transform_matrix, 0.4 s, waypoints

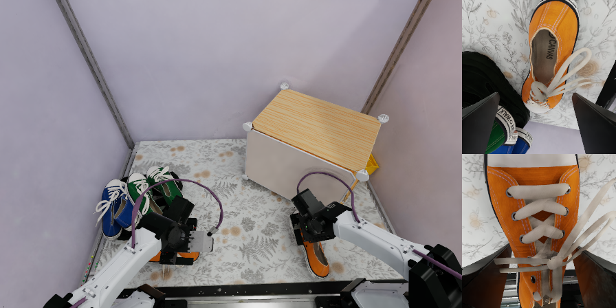R 206 -222 73, 32 -11 -94, 11 -98 15, 70. L 186 252 107, 20 -9 -98, -98 6 -21, 86. Camera -110 64 894, 66 -1 -75, -2 -100 0
right matrix: 0.941 0.107 0.320 0.206 0.149 -0.983 -0.110 -0.222 0.303 0.151 -0.941 0.073; gripper: 0.070
left matrix: -0.075 -0.977 0.199 0.186 -0.994 0.058 -0.090 0.252 0.077 -0.205 -0.976 0.107; gripper: 0.086

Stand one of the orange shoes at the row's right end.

right matrix: 0.933 0.099 0.346 0.211 0.158 -0.977 -0.146 -0.232 0.323 0.190 -0.927 0.073; gripper: 0.029
left matrix: -0.149 -0.983 0.112 0.173 -0.986 0.139 -0.093 0.255 0.076 -0.124 -0.989 0.104; gripper: 0.087
